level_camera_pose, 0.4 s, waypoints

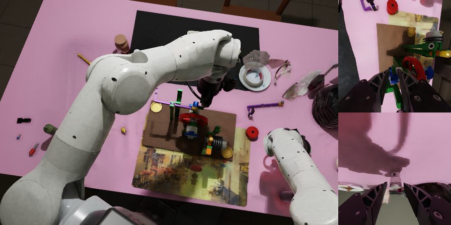R 555 916 156, 71 70 2, -4 1 100, 39. L 126 784 308, -3 97 -25, -17 -25 -95, 18. Camera 960, 0 95 33, 100 0 0
R639729289571570502496501600039 L531696327497597475483475405018

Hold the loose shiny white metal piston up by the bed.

R639730289571570503496499600034 L531696327498597475482475405018
